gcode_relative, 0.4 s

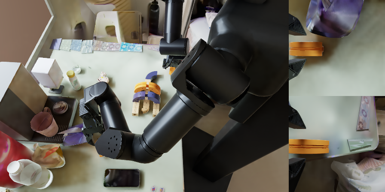R 268 -217 58, 15 -36 -92, -93 -36 -1, 61. L 342 385 63, -15 16 -98, -71 -71 -1, 49. Camera -10 539 986, 28 -45 -85, -85 -53 0

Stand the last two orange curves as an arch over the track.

T1 G91 G1 X0.6 Y-9.6 Z-22.4 A0.1 B0.1 C-0.3 S49.1
T2 G91 G1 X-3.4 Y5.7 Z-23.6 A0.0 B0.0 C0.0 S48.5
